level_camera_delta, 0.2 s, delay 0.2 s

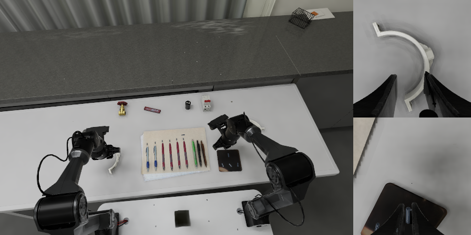R 195 887 391, 1 100 1, 86 -2 51, 4. L -313 855 346, -3 96 27, 100 0 10, 29. Camera 942, -2 85 52, 100 2 0

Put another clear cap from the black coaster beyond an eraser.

R442492518501471501496 L500500500500500500501
